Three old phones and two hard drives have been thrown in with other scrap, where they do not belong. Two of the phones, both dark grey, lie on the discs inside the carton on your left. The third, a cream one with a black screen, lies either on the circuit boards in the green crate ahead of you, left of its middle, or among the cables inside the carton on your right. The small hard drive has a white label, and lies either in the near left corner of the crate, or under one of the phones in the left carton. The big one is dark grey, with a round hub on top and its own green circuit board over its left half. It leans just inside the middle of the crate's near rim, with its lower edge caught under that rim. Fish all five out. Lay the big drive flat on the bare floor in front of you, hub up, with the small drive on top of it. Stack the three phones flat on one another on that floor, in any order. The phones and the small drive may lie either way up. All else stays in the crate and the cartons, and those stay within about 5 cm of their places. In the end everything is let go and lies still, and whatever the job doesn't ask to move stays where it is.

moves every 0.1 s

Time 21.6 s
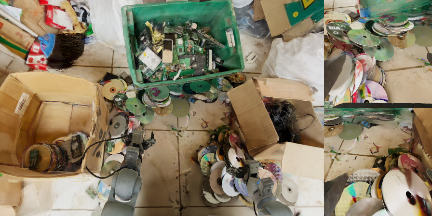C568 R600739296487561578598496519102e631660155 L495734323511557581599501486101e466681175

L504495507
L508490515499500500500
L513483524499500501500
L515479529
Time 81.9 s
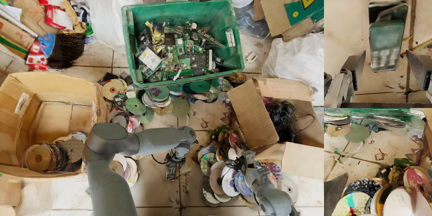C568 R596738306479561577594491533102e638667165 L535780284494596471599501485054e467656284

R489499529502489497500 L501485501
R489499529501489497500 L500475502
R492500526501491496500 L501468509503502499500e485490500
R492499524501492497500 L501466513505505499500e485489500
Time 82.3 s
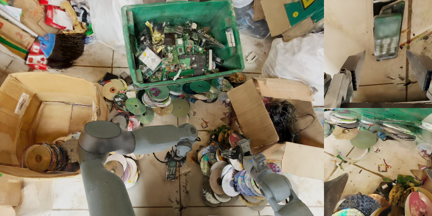C568 R592738317471560574588487546102e644672177 L534771286493596473599502483055e463652284

R493501517500493497500 L503470511505504498500
R494500519501493497500 L502473518508507498500
R491500521501492497500 L498475525511509498500
R495501518501494497500 L499480520508507498500
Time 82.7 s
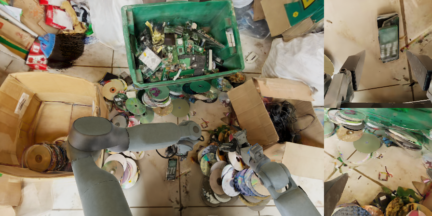C568 R589737324466561572582483554102e648676187 L534760293494599485596502474055e458646285

R494500518501493498500e513503526 L499481519508508498500
R492501521500491497500e514503532 L498478525511510498500
R495499518501493497500 L499482519508507499500e496478508
R494500518501494498500 L499482518508508499500e497476508
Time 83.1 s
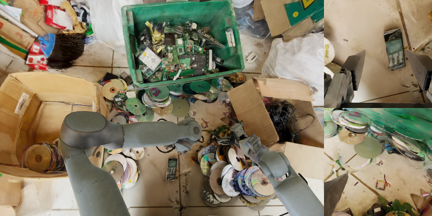C568 R586737331460561568576480562102e652677198 L533753302494600499593505463055e455640287

R492501520501492497500 L498479524511510498500
R495499519501494497500 L498482518508507498500
R496498519501494498500 L498482517508507499500
R494499521501492497500 L498479524511510499500e494473505
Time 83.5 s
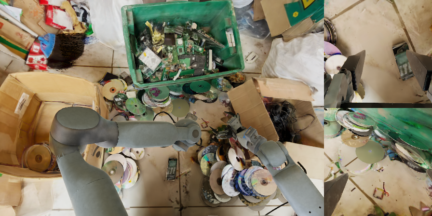C568 R583737338455562565568476569102e654678208 L532745311497599513588509453055e452633287

R497498519501494497500 L498483519508508498500e497472506
R497497519501493497500 L496482520508508499500
R496498522502491497500 L496478524511509499500
R500497520502494497500 L498482518508507499500
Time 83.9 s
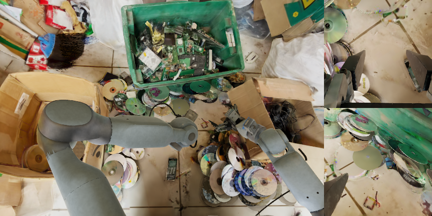C568 R581735347451562561559472575102e655678219 L531738320501596527582515444055e449624288

R500497519502495497500 L498483517507507498500e496475501
R498495523502492497500 L497479524511510498500e494470501
R500496520502494497500 L495482521509507499500
R503495520502495497500 L497484517507507500500
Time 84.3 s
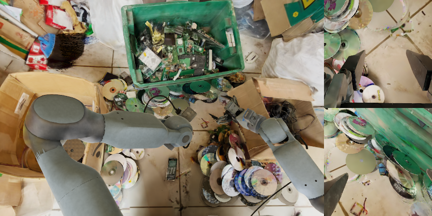C568 R580734354449562559552468579102e655677227 L530731327506593537576520438055e446616287

R500495520502493497500 L499480525509510500500e497477499
R503494521502494497500 L498483522508507500500e500475501
R503494520502494497500 L497484524507507501500
R503493522503494497500 L500483527507511503500
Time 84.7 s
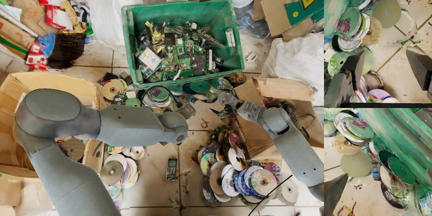C568 R580732361445563556543464583102e655676236 L530725335512588546567527431055e446609287

R504493521503495497500 L499483528507509503500
R503493520502494497500 L500486530506509504493e514473507
R501492522502493497500 L502486532505511505493e521469510
R502492522503495497500 L500484534506509506495
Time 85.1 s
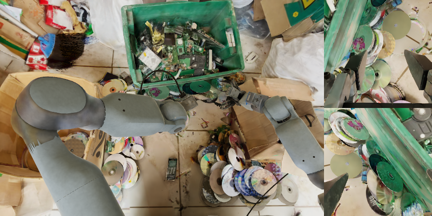C568 R581728369443563553534459585102e655674245 L531718346515585551554536424050e450599289

R502492521503495497500 L499487534505508507493
R501491522503493496500 L503489534503510508494
R501490521503494496500 L502488533503508507495e529473509
R501490521502495496484 L501488534504508507493e533471508
